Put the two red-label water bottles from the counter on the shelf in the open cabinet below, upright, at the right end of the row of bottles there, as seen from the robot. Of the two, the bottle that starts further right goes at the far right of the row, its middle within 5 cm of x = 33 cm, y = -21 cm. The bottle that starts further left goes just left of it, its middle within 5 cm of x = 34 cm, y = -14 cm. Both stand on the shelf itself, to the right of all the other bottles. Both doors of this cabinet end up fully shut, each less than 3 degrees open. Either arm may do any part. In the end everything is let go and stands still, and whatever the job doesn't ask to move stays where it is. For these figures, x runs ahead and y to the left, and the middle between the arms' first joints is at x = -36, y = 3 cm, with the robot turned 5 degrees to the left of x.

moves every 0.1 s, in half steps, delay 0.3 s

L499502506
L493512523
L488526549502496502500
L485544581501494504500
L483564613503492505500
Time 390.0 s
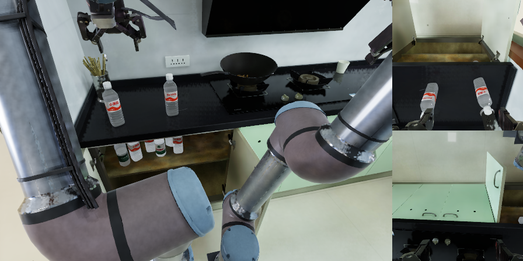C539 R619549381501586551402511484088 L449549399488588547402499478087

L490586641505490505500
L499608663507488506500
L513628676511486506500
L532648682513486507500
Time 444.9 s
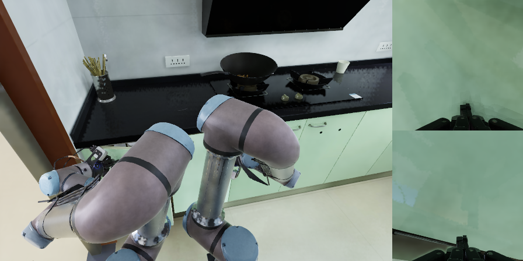C539 R519703444415542532550583525015 L412679419531550581447438559000

R533460488497494505530 L523518537492470488500
R529464490497494505530 L522518533492472488500
R528464492499494506540 L517514528494478491500
R528464492499494506526 L510508522495486493500
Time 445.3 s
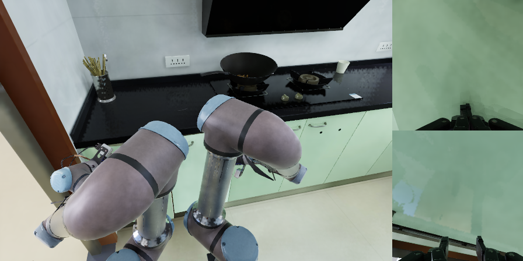C539 R522699442413540529548584526044 L414681424526551582440442556000

R522472494499496504517 L505504515499492496500
R517480495500496502517 L502502511
R511488498 L503500496500500498514
R506494499 L503498484501502496509
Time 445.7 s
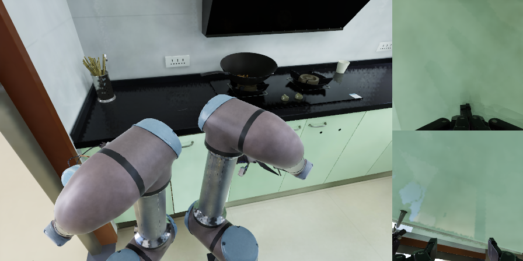C539 R525695441411538527545586526078 L417683427520553583433446551000

R504496499 L505496476501502494509
L506494471501504494509
L506494471501502494500
L506494471501504494500
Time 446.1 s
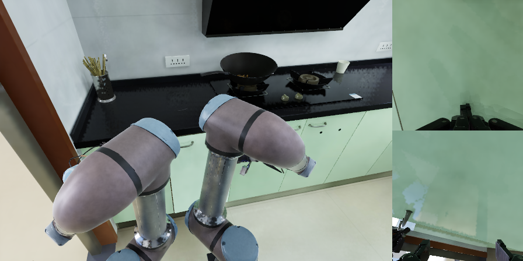C539 R526693441411538526544586526088 L417683427521552583432447551004

L505494475501502494500
L504492478501502494540
L502490482501502494540
L501488484503502495540
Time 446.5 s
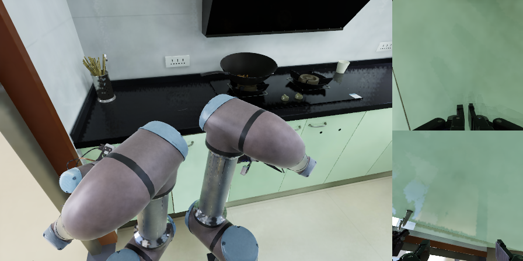C539 R527693441411538525544586526088 L418682424523552583431448551009

L501488486503502496540
L500488488503502496540
L500488488501502496540
L500488490501502496540
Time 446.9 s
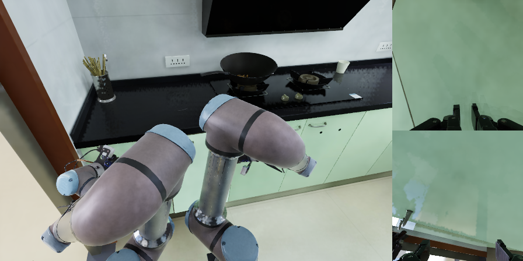C539 R527693441411538525544586526088 L418681421525551583431450552026

L500488492500502498539
L500490492500502498533
L499490494500502498521
L499492494500502498507
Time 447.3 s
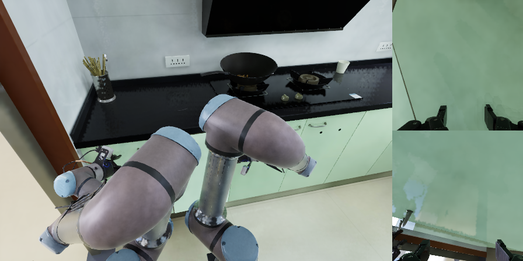C539 R527693441411538525544586527088 L418680420526550583430451552060

L499492494
L499492494
L499492494
L499492496502500498500
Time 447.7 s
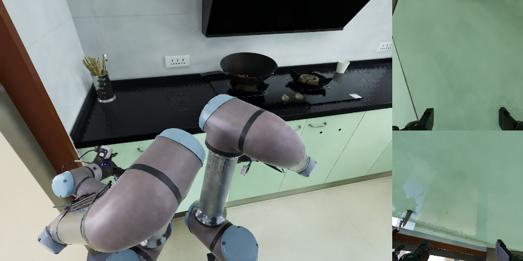C539 R527693441411538526544586526088 L418679419528549582430451553087

L499492496
L499492496
L499492494500500498500
L499492494
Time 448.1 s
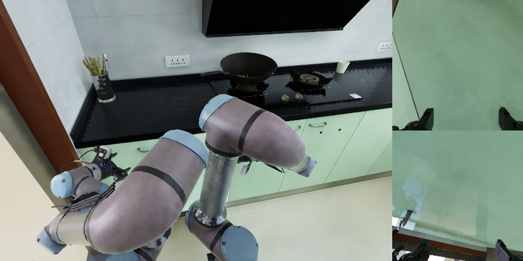C539 R527693441411538526544586526088 L419678418528549582430452553087

L499494496
L498494498
L498496500
hold
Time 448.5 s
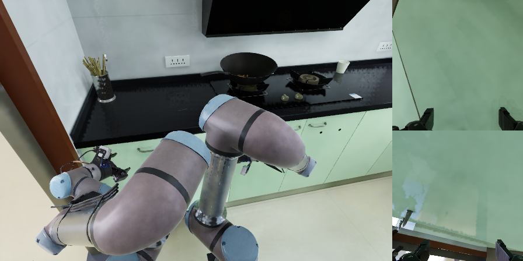C539 R527693441411538525544586526088 L419678417528549583430452553087

hold
hold
hold
hold
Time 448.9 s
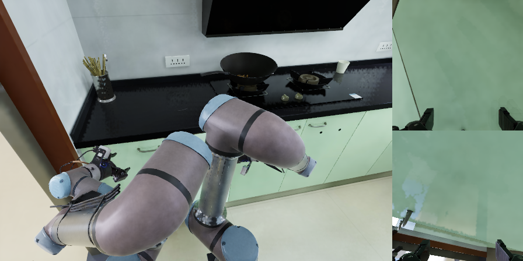C539 R527693441411538525544586526088 L419677417529549582430452553087

hold
hold
hold
hold
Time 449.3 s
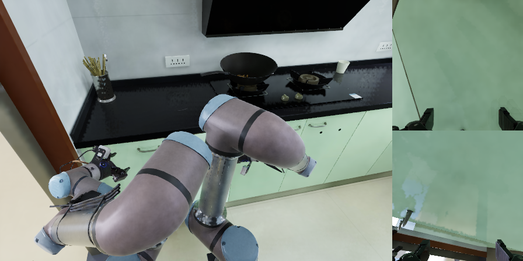C539 R527693441411538525544586526088 L418677417529549583430452553087

hold
hold
hold
hold
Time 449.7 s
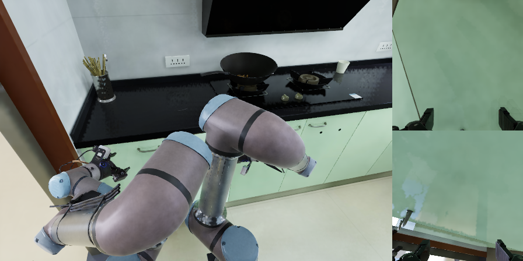C539 R527693441411538525544586526088 L418677417528549583430452552087

done
